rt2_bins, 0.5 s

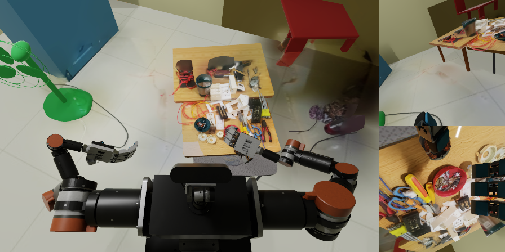R 422 -239 93, 55 -20 -81, -75 -55 -37, 56, tips -100 -59 140, -112 -130 143, -83 -144 139, -58 -162 136. L 394 491 160, 94 3 -35, 3 -100 -1, 145, tips -104 35 147, -157 205 127, -127 222 126, -95 235 127. Camera -127 14 1303, 49 3 -87, 1 -100 -2

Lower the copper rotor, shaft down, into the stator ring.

0 166 171 126 153 149 100 149 128 128 128 128 128 128 128 128 128 128 128 128 128 128 128 128 128 128 1 128 128 128 128 128 128 128 128 128 128 128 128
